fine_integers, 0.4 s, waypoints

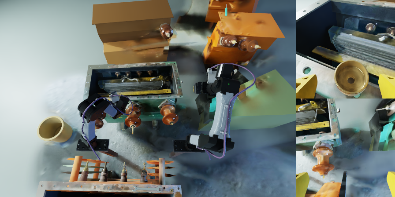R 271 -375 1078, 47 -2 -88, -4 -100 0, 93. L 363 222 776, 81 42 -40, 46 -89 0, 71. Camera -145 -42 1767, 45 0 -89, 1 -100 1
27119,-37542,107787,30388,-536,7538,9300,36338,22249,77641,-23622,-5727,-15409,7069

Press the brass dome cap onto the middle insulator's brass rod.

27118,-37540,107790,30388,-535,7540,9300,37531,22396,76074,-24017,-5312,-15130,6702
